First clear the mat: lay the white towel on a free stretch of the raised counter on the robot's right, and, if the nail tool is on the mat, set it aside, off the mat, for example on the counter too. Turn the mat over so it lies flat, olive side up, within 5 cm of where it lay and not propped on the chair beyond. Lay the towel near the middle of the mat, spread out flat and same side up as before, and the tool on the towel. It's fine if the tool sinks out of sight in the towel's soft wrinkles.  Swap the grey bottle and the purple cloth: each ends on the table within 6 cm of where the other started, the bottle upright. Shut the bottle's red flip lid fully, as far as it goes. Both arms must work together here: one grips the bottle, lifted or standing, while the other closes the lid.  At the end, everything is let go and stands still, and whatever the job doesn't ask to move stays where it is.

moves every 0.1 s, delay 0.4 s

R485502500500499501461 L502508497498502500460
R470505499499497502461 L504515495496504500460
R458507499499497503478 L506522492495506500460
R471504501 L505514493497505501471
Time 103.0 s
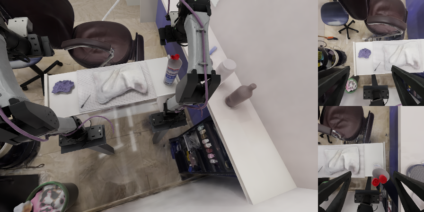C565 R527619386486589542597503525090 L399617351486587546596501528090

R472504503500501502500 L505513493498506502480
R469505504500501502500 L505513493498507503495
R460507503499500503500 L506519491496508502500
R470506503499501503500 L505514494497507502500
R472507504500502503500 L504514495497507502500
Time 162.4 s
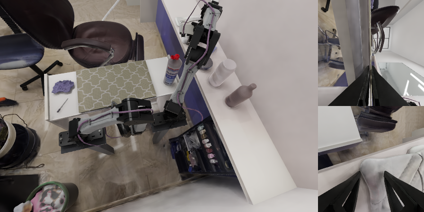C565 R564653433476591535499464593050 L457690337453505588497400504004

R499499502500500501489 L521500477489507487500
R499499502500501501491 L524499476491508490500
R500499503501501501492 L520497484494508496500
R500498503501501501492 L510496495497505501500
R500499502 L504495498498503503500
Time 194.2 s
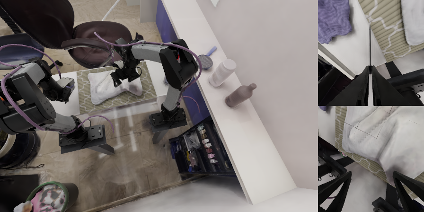C565 R470669355463591481567540562089 L402678329498600499599502486006

R523487488504498519500 L529490523503479501495
R533488485504500520500 L536491526502479501495
R523487489504500518500 L528492521502482500495
R517487490505500517500 L527492521502480500495
R516489490506502516500 L530492522502479500495
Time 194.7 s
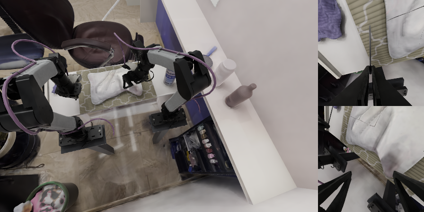C565 R484668352450585482561549562089 L415677336497600499600503503006

R521489489507505516500 L537491526502479501495
R515489491506503514500 L530492521502483500495
R511490493507503513500 L529492520502481500495
R510491495507504513500 L531492521502480500495
R514492496509508513500 L537492525502479501495
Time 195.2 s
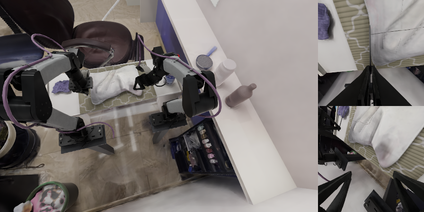C565 R496666351438578493560554559089 L429675344496600498598504522006

R508491496508505511500 L531493521502484501495
R506491496508505510500 L529493520501482500495
R507491499509506510500 L531493520501481500495
R511491501510509510500 L537492523501480500495
R506492499509506509500 L531493518501484500495
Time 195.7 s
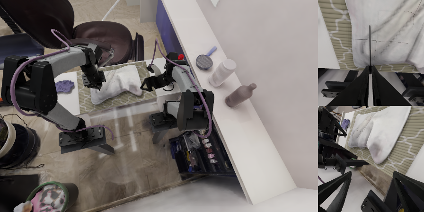C565 R504664351432572508564554555089 L443674352497600498592504540006

R507491500511507509500 L529500516501484501495
R510491501513510509500 L529508516500483501495
R509491502512510508500 L526510515500485501495
R508491502513509507500 L518520511501490501495
R509491503514510506500 L509528508503494500495
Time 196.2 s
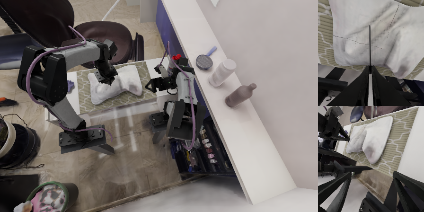C565 R510663352431568523568552552089 L455673359497600498583503556006

R509492503513509506500 L505528507503496500495
R511491504515511504500 L503530504
R513490506518512503500 L503526507
R518489508520515501500 L503517507503500499495
R520489510522515499500 L503509506
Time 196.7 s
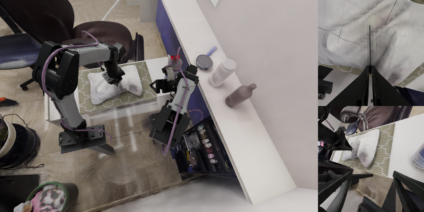C565 R518662355437563546578547542089 L460683361496600495575506566006

R523487512524512496500 L503504505
R526487514525509493500 L503504505
R526486516525504490500 L503504504
R523486516524499489500 L502504503
R520487515523496488500 L502503502
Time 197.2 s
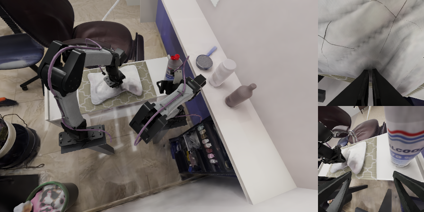C565 R529660358454555570588537529089 L461688362497600496574505567006

R514487513520496490500 L501503502
R512487512518495489500 L501502501
R510486512517495490500 L500502500
R509487511515496491500 L500502500
R509487510514496493500 L499502500
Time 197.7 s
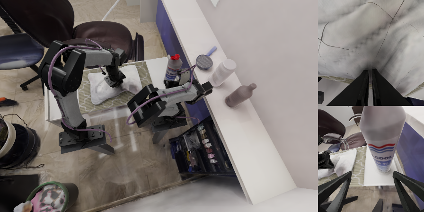C565 R539659362462546580593524530089 L461688363497600497574504567006

R509485510514496492500
R509485510514496493500
R510485510514497493500
R508485509513497493500
R505485507512498495500
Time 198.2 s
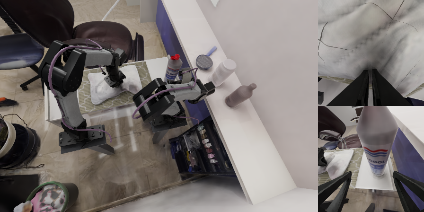C565 R542659364462543582592513536089 L461689363497600497574504567006

R503485505510499496500
R501485504510499497500
R501486504509499498500
R501486504509499498500
R501488503508500499500
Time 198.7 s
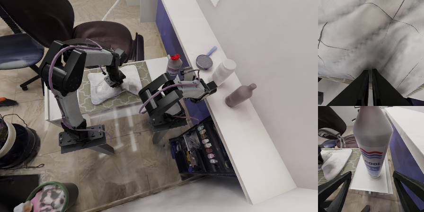C565 R544659366462541583592508539089 L461689363497600497574504567006

R500491502506500500500
R499495501503500500500
R499498501
hold
hold
